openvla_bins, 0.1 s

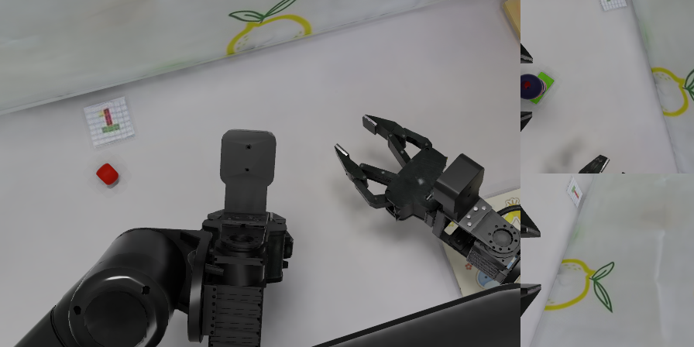R 123 -44 827, -70 -61 38, 69 -71 14, 46. L -15 58 744, 2 -19 98, 100 6 0, 46. Camera 928, 0 -19 -98

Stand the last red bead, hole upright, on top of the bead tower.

128 128 128 128 128 128 111 128 127 129 129 128 128 112
